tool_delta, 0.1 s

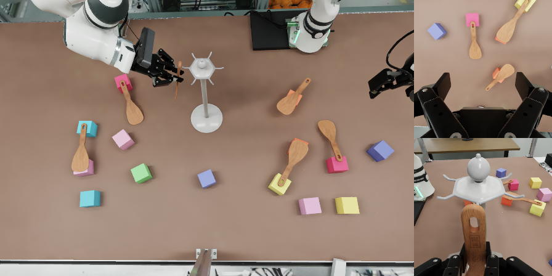R -121 739 469, 80 59 -3, -4 1 -100, 27. L 448 586 304, 3 100 0, -100 3 -2, 88. Camera 1079, -3 95 31, 100 3 0

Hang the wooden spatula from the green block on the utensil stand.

R503503500499500499473
